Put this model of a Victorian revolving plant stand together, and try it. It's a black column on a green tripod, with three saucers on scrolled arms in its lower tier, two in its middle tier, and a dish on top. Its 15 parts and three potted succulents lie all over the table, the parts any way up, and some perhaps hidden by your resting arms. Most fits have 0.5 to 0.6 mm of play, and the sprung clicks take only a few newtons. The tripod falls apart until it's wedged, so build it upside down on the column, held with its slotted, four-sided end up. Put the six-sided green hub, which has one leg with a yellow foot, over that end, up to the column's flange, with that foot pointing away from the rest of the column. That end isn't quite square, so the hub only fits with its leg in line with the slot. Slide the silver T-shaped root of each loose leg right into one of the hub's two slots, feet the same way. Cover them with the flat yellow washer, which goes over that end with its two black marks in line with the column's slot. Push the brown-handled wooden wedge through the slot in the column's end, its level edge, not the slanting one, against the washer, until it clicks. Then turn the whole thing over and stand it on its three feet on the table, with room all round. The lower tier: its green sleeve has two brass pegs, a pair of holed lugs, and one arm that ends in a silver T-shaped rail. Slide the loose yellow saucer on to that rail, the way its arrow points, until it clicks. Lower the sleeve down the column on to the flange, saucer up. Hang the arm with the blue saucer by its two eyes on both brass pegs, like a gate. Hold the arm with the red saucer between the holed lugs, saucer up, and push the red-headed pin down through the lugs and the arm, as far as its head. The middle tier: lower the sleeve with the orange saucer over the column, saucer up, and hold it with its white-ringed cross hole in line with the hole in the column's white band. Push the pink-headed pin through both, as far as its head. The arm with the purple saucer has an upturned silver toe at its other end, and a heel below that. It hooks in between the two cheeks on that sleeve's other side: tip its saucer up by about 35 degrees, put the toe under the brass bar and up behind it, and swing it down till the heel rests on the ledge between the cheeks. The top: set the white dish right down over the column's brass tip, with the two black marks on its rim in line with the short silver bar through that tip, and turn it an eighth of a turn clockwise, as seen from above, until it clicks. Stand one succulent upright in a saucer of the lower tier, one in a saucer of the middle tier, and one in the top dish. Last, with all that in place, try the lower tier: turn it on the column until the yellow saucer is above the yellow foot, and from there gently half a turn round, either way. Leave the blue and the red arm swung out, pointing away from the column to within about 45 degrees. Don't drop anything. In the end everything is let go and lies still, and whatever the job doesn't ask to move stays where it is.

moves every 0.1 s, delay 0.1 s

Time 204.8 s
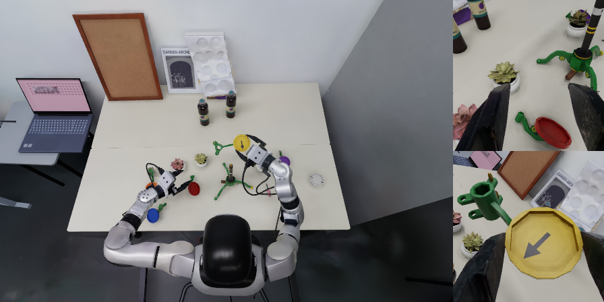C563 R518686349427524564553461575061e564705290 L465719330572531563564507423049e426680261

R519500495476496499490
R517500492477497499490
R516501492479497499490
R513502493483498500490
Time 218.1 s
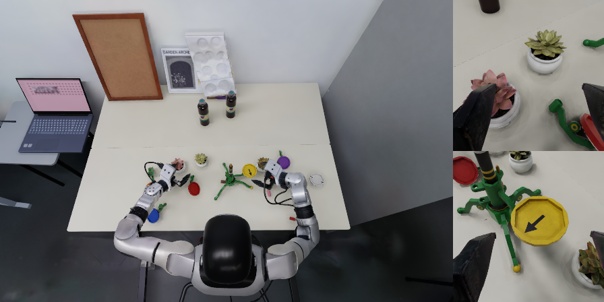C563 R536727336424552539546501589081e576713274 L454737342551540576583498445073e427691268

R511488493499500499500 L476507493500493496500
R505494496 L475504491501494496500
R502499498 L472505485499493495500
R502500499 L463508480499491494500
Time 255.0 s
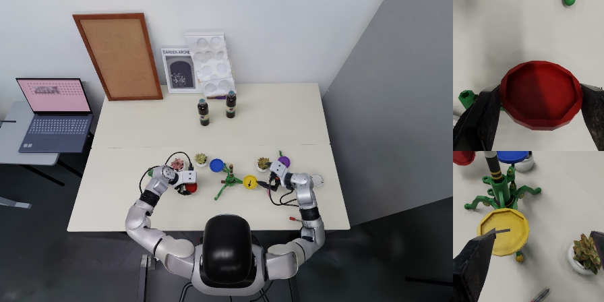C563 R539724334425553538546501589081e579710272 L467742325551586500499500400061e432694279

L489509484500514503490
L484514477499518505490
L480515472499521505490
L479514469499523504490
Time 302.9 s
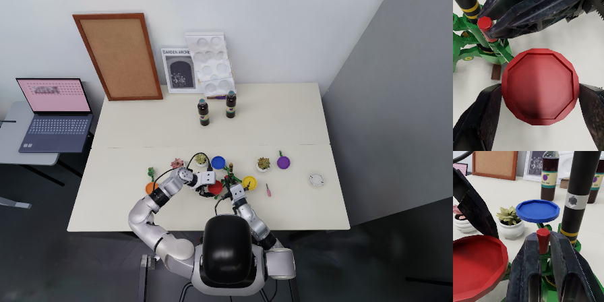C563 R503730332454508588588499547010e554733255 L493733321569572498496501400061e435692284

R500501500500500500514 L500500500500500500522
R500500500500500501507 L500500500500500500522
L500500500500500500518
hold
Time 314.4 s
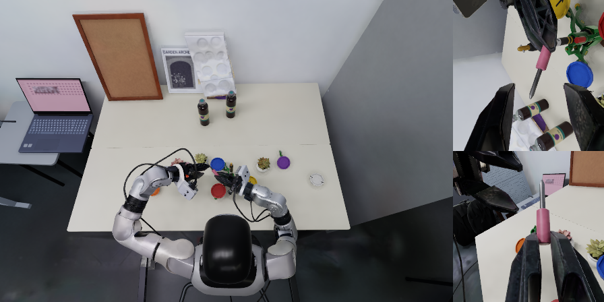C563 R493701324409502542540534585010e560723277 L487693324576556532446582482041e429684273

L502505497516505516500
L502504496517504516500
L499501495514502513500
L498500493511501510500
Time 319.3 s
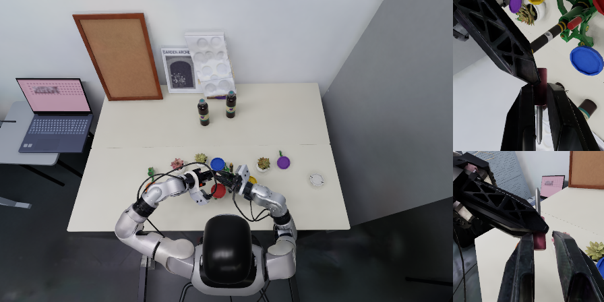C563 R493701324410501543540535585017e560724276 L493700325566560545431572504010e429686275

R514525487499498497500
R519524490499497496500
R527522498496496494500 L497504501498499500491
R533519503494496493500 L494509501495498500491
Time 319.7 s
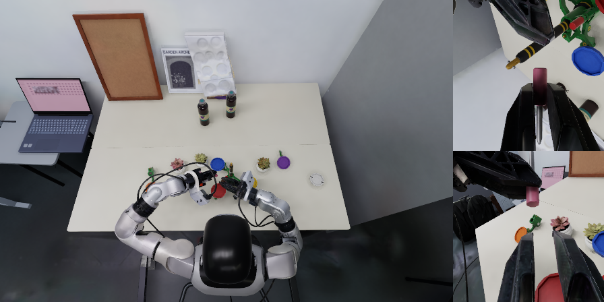C563 R500710320409506541540535585017e566724269 L494700325566560545432573504010e429686275

R532517507493497492500 L493511500493498501491
R534516504491496492500 L489514500490496501491
R536516503490496492500 L488518500488495501491
R537514503490497492500 L487519500487495500491
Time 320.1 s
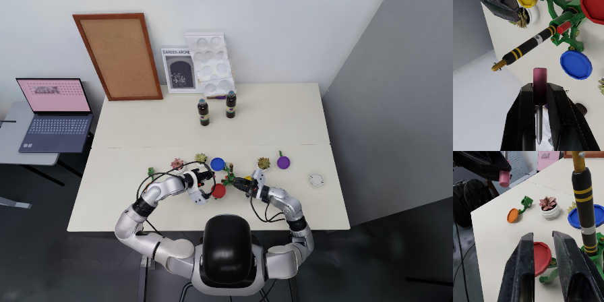C563 R511714322409517537541537584017e573719268 L491704325564564543430572497010e429686274

R538512502489498492500 L486520499486495500491
R540510501489498491500 L485521498485495500491
R539509500489498492500 L485521497486495501491
R525506500493499495500 L482525496483494501491
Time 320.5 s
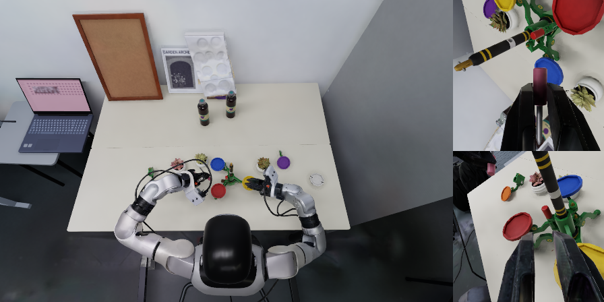C563 R526718322410532530542542580017e580712267 L485712325560572535430568480010e429687274

R512504501496501498500 L479528494481493501490
R504503500 L477530493479491501490
R503502500 L477531491479491501490
R503502500 L476530489479491500490
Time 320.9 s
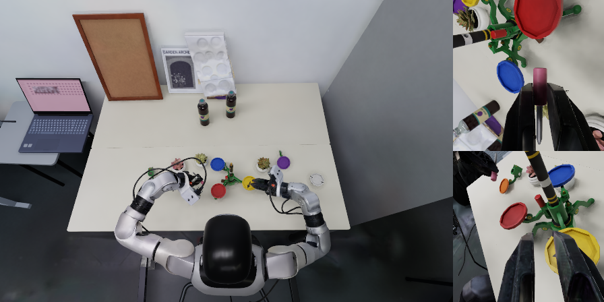C563 R528719322411534529542543580017e582709267 L477722323554581524431559458010e428688273

R503502500 L475530487480491500490
R503501501 L475528485480491500490
R502501500 L475528484480491501490
L474526482480491501490
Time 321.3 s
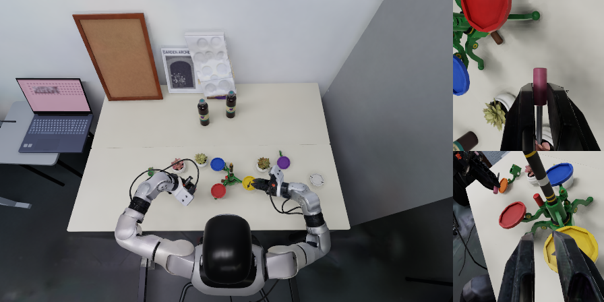C563 R529719322411534530543544579017e582709267 L469732320551585511435546440010e428689272

L474526481481490501490
L484517486487494500490
L484516485487493500490
L480518482485492500490
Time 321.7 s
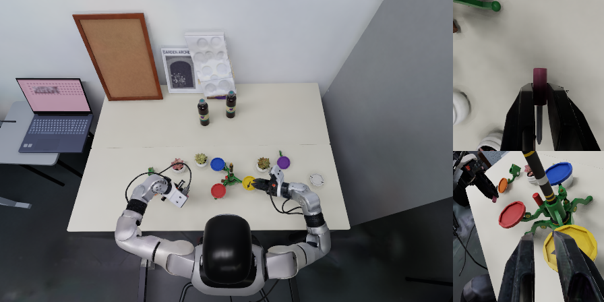C563 R529719322411534530543544578017e582709267 L461740314547588498441530425010e428691271

L484515485488493500490
L484513485489493500490
L485513483489494500490
L483514482488493501490
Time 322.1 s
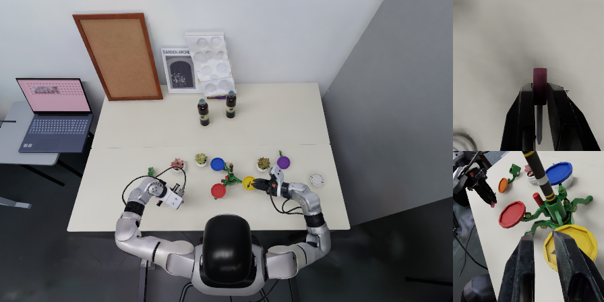C563 R529719322411534530543544578017e582709267 L454746308547588489447517417010e427692270

L490507489492495500490
L492506490493496500490
L492506489494496500490
L492506488494496500490
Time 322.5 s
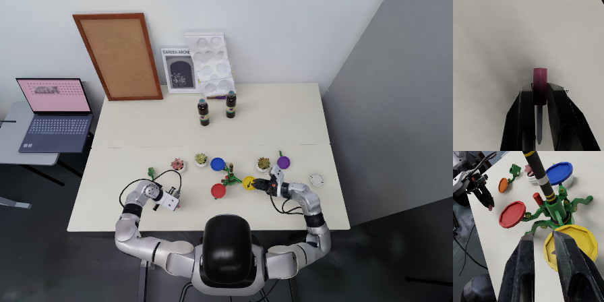C563 R529719322411534530543544578017e582709267 L450749305546587484452510413010e427693269

L493504490495497500490
L493503492495497500490
L493503492495497500490
L494503492496497500490
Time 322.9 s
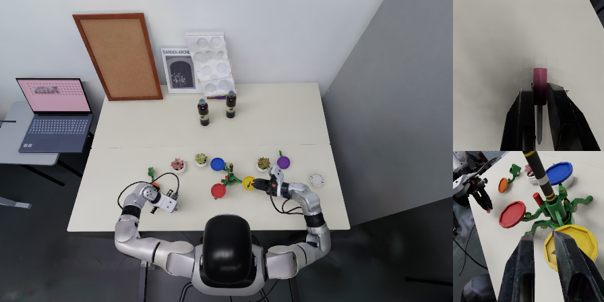C563 R529719322411534530543544578017e582709267 L448750303546587482454506411010e427693269

L495504492496497500490
L495503493496498500490
L496501496497498500490
L498500497
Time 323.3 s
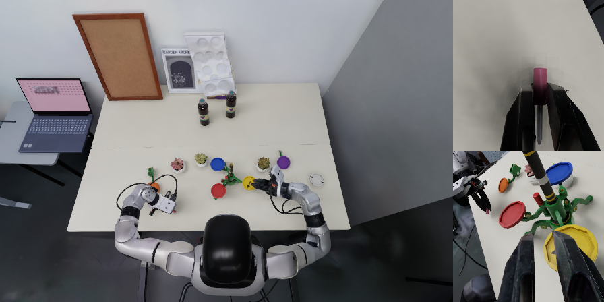C563 R529719322411534530543544578017e582709267 L446751301546587480457502410010e427693268

L500500498
hold
hold
hold
hold
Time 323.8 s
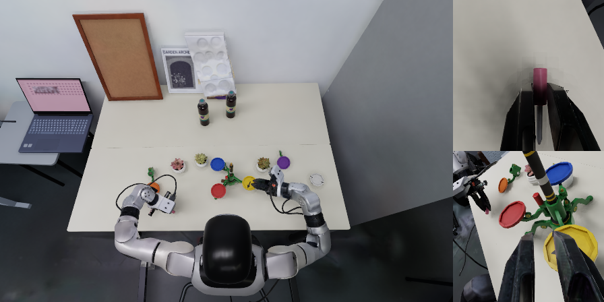C563 R529719322411534530543544578017e582709267 L446751301546586479457501410010e427693268

hold
hold
hold
L500503500
L500506500
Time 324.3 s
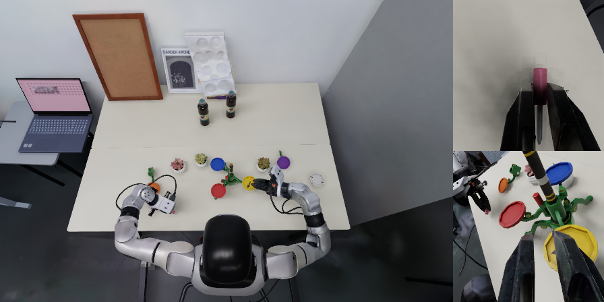C563 R529719322411534530543544578017e582709267 L446751300546586479457501410010e427693268

L500507500
L499508499
L498509500
L498508500
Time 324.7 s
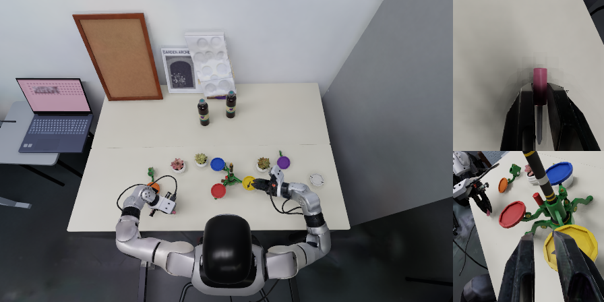C563 R529719322411534530543544578017e582709267 L447754300547586479457501410010e427695269

L498507499
L498506499
L499506499
L499507500
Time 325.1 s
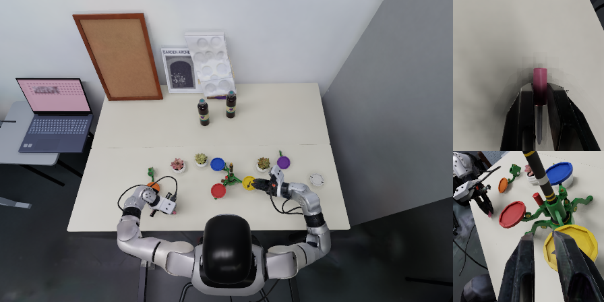C563 R529719322411534530543544578017e582709267 L447755300547586479457501409010e428696269

L498505499
L498503499
L498502499
L498502499
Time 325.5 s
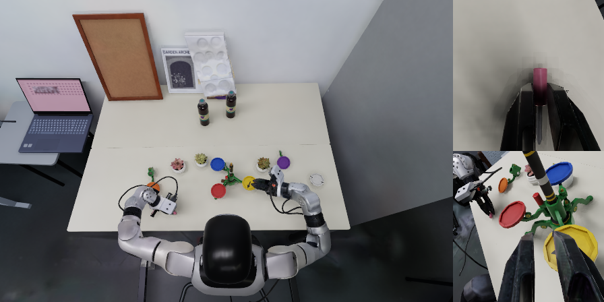C563 R529719322411534530543544578017e582709267 L447756300547586479457501410010e428697270

L498502499
L498501499
L499501499
L499501499
L498501499
L499501499500499500526
L500500500500499500526
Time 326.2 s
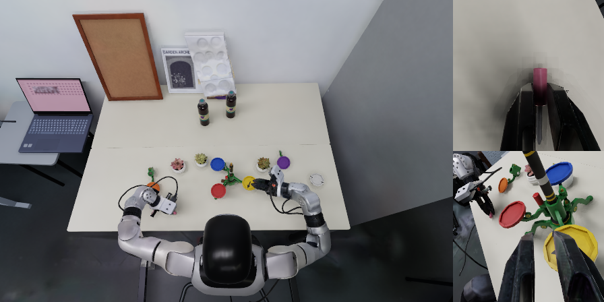C563 R529719322411534530543544578017e582709267 L447756301548586480458503410016e428697269

L500500498499500500519
L499500496
L492490499
L487479502
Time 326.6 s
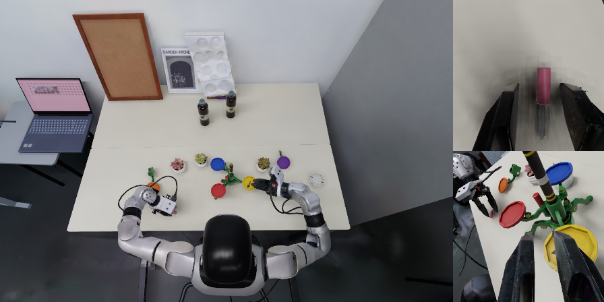C563 R529719322411534530543544578017e582709267 L447756301547586480458502409034e428696269

L486476509503502502524
L488478515508503504524
L488487519512507508513
L487493521514510512500
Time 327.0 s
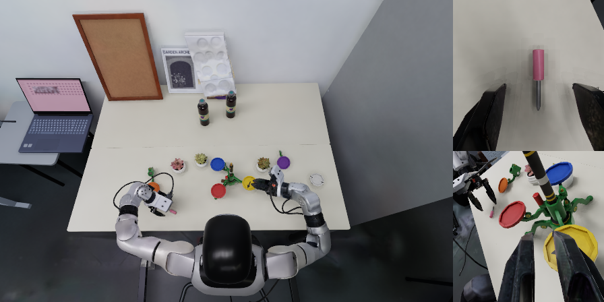C563 R529719322411534530543544578017e582709267 L442750303543588481455503411057e428694270

L487498523516512513500
L486500523516513513500
L485500523516514513500
L486501523516514513500
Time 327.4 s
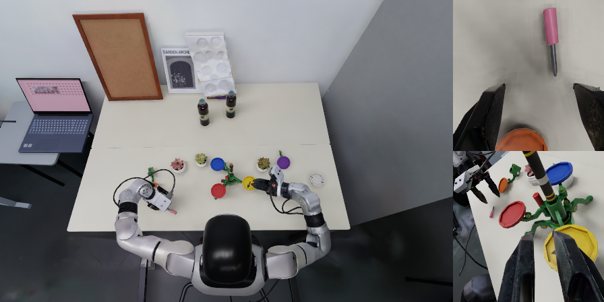C563 R529719322411534530543544578017e582709267 L437751310527596493442510419058e428693271

L485499522516514513500
L486497523516514512500
L486493523516515512500
L485490523516515512500
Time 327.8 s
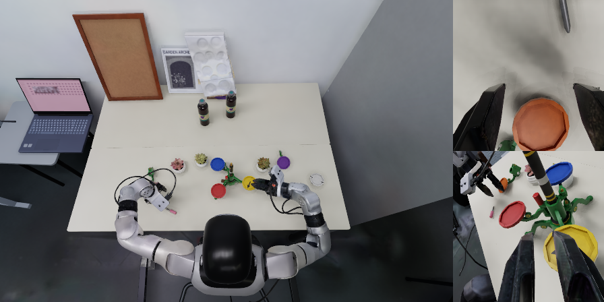C563 R529719322411534530543544578017e582709267 L431751318512599510427515433058e428692272

L484487522515516512500
L484483524515517512500
L483482523514517513500
L482482522513516513500
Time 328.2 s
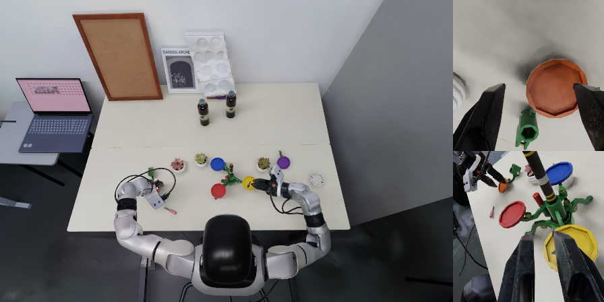C563 R529719322411534530543544578017e582709267 L426748326503597526414515452058e428690273

L487487515509511509500
L490490515508510508500
L490492515508510508500
L490491517509511509500
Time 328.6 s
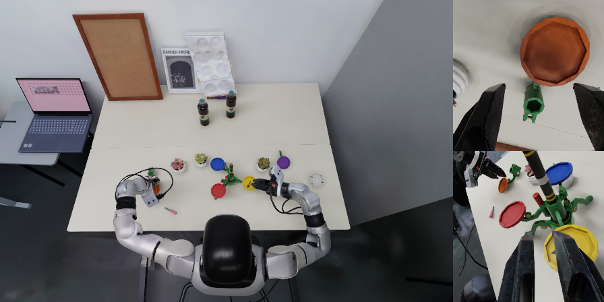C563 R529719322411534530543544578017e582709267 L422745331497593536407511465058e429689273

L492494515507509508500
L495495513506508506500
L495495512505507506500
L496496511504506505500
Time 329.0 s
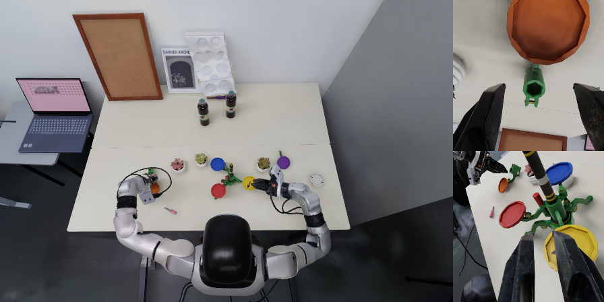C563 R529719322411534530543544578017e582709267 L419745334495591542404506474058e429689274

L497496512504506504500
L497497511504506504500
L497497509503504504500
L498497506502502503500
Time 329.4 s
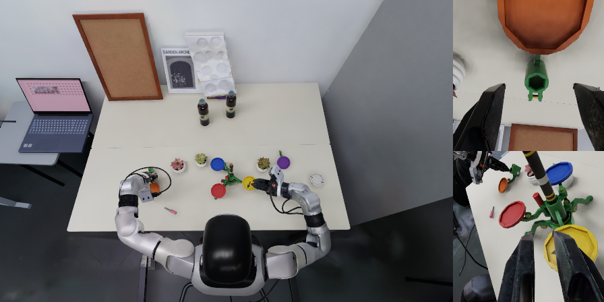C563 R529719322411534530543544578017e582709267 L418744337494589545402503482058e429689275

L500496505
L500496504
L501496504
L501496504
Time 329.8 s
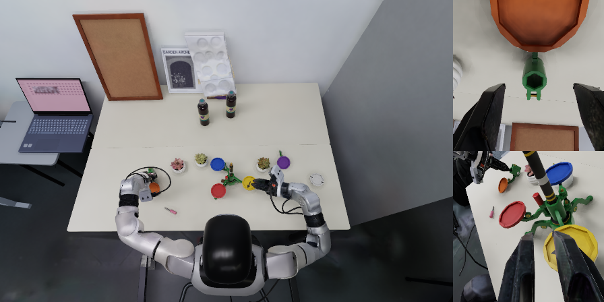C563 R529719322411534530543544578017e582709267 L418744338493589546402502483058e429689275

L501497503
L500498502
hold
hold
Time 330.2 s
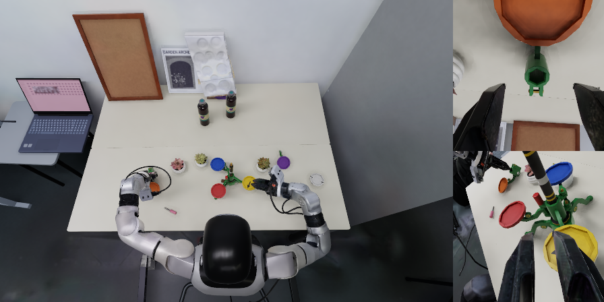C563 R529719322411534530543544578017e582709267 L418744338493588547401502483058e429689275

hold
hold
L500505503
L499509507500500501500
L497512509
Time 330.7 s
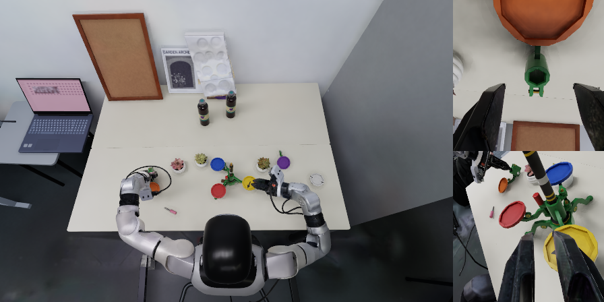C563 R529719322411534530543544578017e582709267 L419745339493588547401502483058e430690276

L496513510500500502500
L495512507
L495509505
L495508503
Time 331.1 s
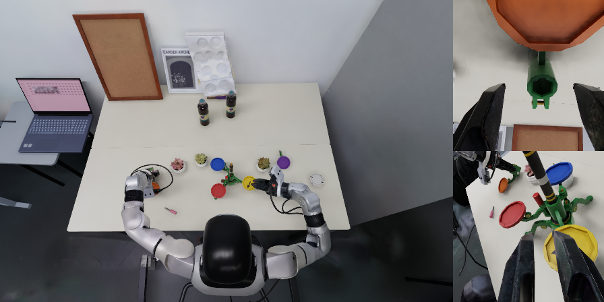C563 R529719322411534530543544578017e582709267 L418749343492588547401500483058e433693280

L497507504
L497507504
L496507504
L498505502
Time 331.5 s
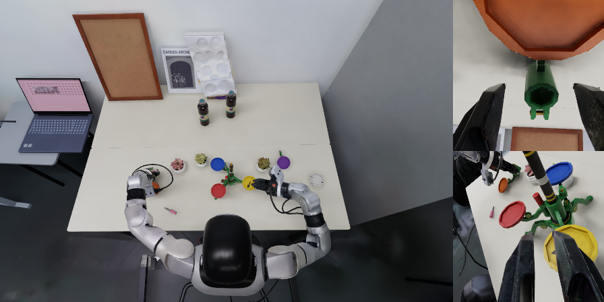C563 R529719322411534530543544578017e582709267 L418751344492588547401501483058e434694282

L498503500
L498500500500500501460
L498500499500500501460
L499501499500500501460
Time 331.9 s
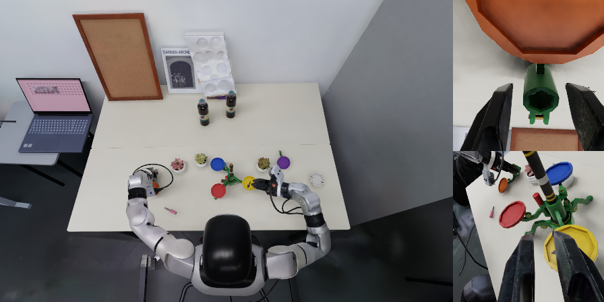C563 R529719322411534530543544578017e582709267 L417752345492588547402500482025e435694283

L500501499500501501475
L498501499500500501476
L499501499500500500476
hold
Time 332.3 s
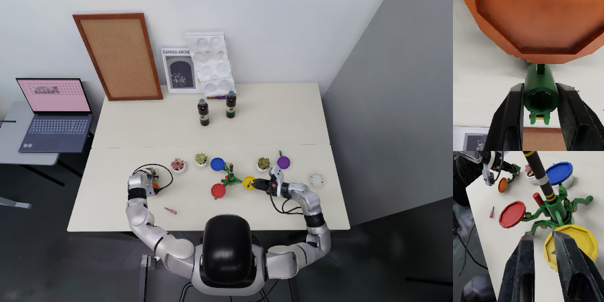C563 R529719322411534530543544578017e582709267 L417752345491588548402500483025e435694283

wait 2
L499498499
L499495499
L500487497
L503479497
L507470497
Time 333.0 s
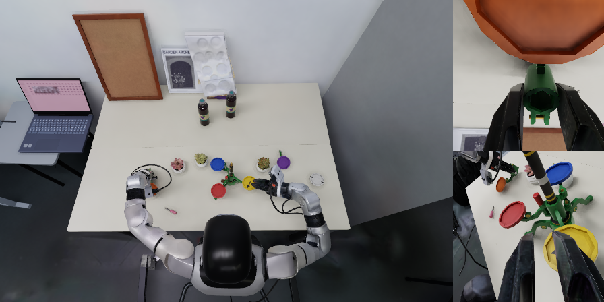C563 R529719322411534530543544578017e582709267 L415750343489588546402498482025e434693282

L510465499
L507474500
L509488503
L506495504
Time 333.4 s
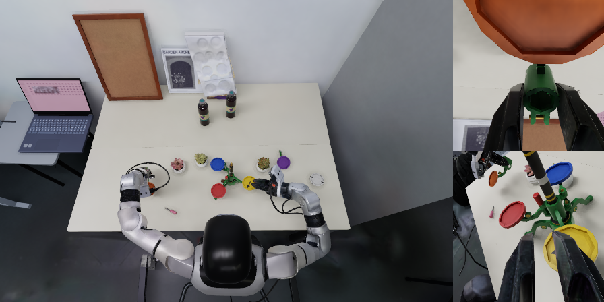C563 R529719322411534530543544578017e582709267 L416742341490588546402498482025e431689279

L504495504
L504495504
L504495504
L503496503
L502497503
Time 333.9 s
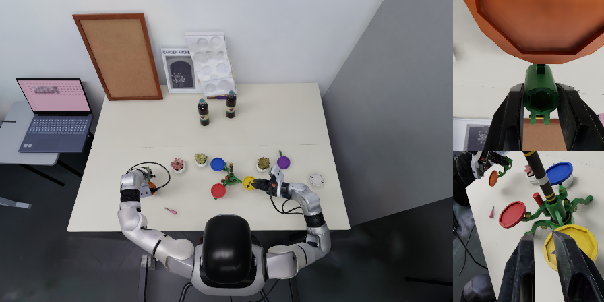C563 R529719322411534530543544578017e582709267 L417741341491588547402499482025e431689279

L501498501
hold
hold
hold
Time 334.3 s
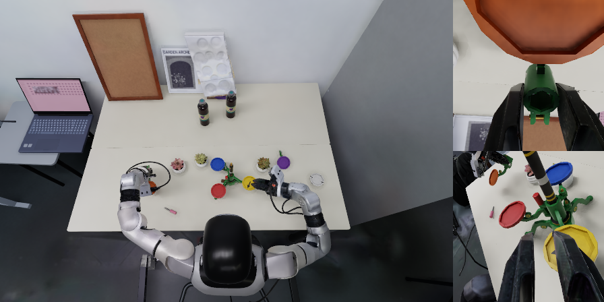C563 R529719322411534530543544578017e582709267 L417740342491588548402500483025e431688279

hold
R496501502504500499519 L509499500501499497490
R491502503508501499519 L520496500502497493490
R486502504513501498511 L533491502503496488490
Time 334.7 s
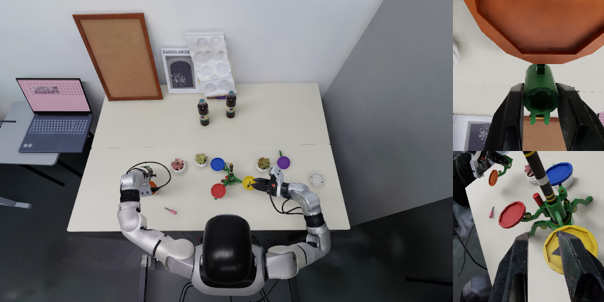C563 R528719323411534531544541580033e581710267 L419740342492588548402502481025e431689278

R483502504515502497500 L541487503504496485490
R485501504514501497500 L538487503505496486490
R485501503513502498500 L538485502504495487490
R484501502514502498500 L539481503504495486490
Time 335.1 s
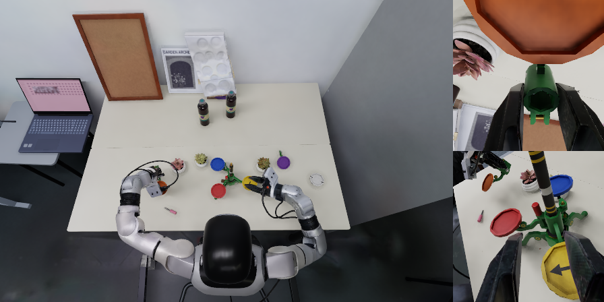C563 R523720324413531537546529584035e580713266 L430738341501587550404515476025e429689275

R482500501514502498500 L543479504504495485490
R483499501515502497500 L542478501503494485490
R483498500515502497500 L542477500502494485490
R482498499515502497500 L542475500502493485490
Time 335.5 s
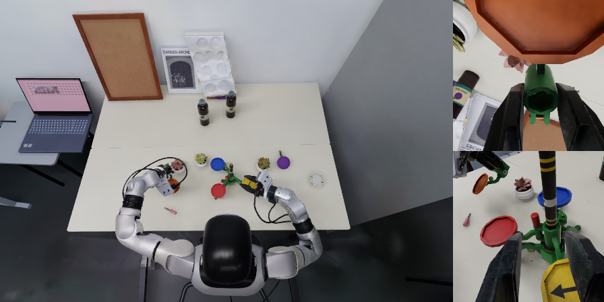C563 R518720325415528545550514586035e577717264 L443732341510585552409530470025e429689273

R487498498511501498500 L529482500502495489490
R487499498510501498500 L526482498500495490490
R486498497512502498500 L529478497500495489490
R483497496514502498500 L536474496500495486490
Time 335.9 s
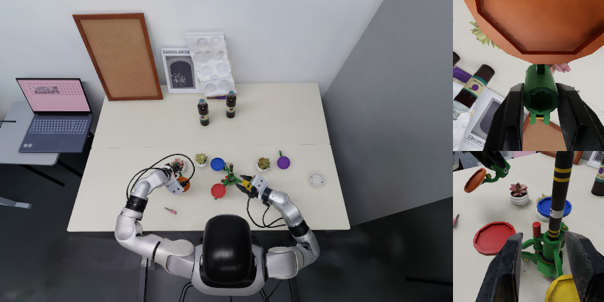C563 R514720325417524551552501585035e576719263 L453726340517583553416540463025e428689273

R487498496510501499500 L527480498500496489490
R487497496510501499500 L526479496500496489490
R486496495512502499500 L530477493499496488490
R483495494514502498500 L536472490499496487490e503505506
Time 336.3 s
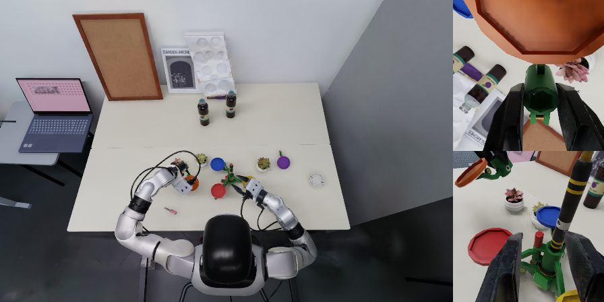C563 R510719325420519557555487582035e574721262 L464719337525582552425550457025e429689273

R487496494510501499500 L526479494500497490490e503505506
R487495494510501499500 L527483491499498490490
R486495494512502499500 L528485487498497490490
R484494493514502499500 L534484484498498489490
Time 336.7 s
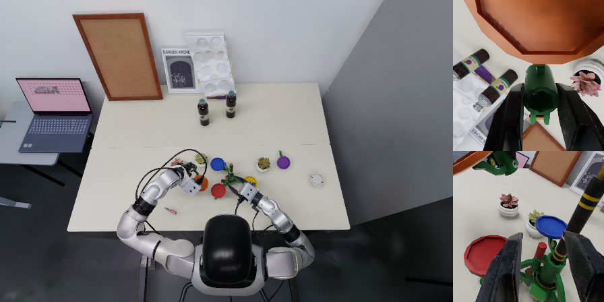C563 R506718324422513561557475578035e572723261 L473712334532580551433557453025e429690275

R487495493510501499500 L525487489499498491490
R484493492513501499500 L513492495500499495490
R481491490517503498500 L505496499
R483492491514502499500 L503497501
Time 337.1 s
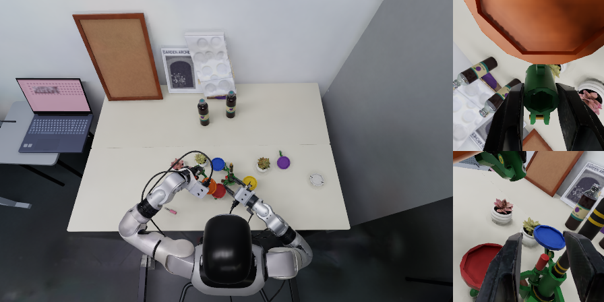C563 R503717324425508565559465572035e571724261 L479710331536578551437560451025e430690276

R484492490513501499500 L503497501
R485491490513501499500 L503497501
R484491490514501499500 L502497501
R488494491510501500500 L501498501
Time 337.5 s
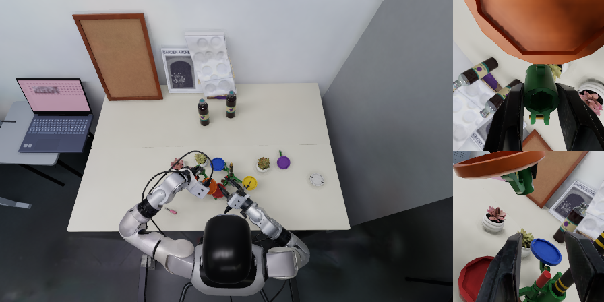C563 R499715322427499569560452564035e569726261 L479710331536578551437561451025e430690276

R490495492508500500500
R490495492508500500500 Le499495499
R489495491509500500500 Le499494499
R489495491509501500500
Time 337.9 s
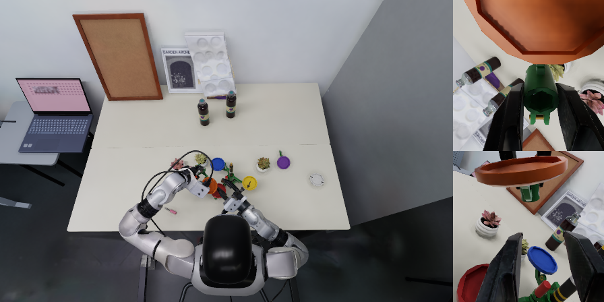C563 R496714321429493570561444556035e567726261 L480708331537577552438562452025e430690276

R489495491509501500500 L500503499
R491495493507500500500
R493497494504499500500
R495497494
